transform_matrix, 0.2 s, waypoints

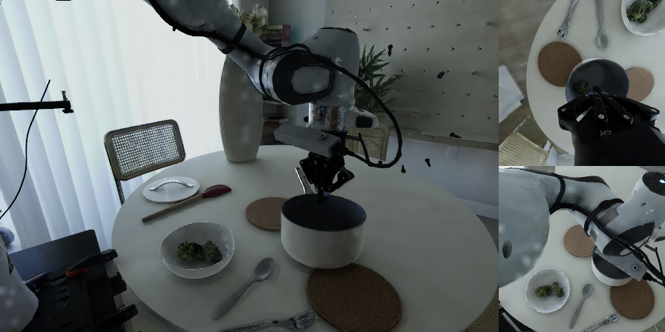R 630 -197 165, 0 0 -100, -7 100 0, 0. Camera 173 -576 487, 52 76 -39, 82 -57 -1
matrix: -0.998 -0.067 0.004 0.630 -0.067 0.998 0.004 -0.197 -0.004 0.004 -1.000 0.165; gripper: 0.000

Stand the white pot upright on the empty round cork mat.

matrix: -0.996 -0.084 0.002 0.632 -0.084 0.996 -0.007 -0.184 -0.001 -0.007 -1.000 0.164; gripper: 0.040
